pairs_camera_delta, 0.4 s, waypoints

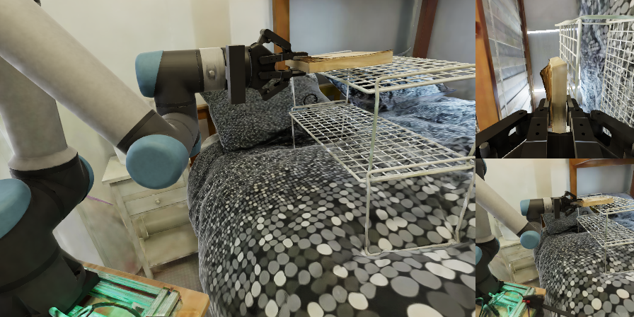R 122 -187 485, 97 -14 18, 3 88 48, 16. Camera 424, -12 -90 -42

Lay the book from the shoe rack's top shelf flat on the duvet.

position x=-130 y=-40 z=+86 rotation rx=-1.7 ry=-6.5 rz=+8.5 grip=-16
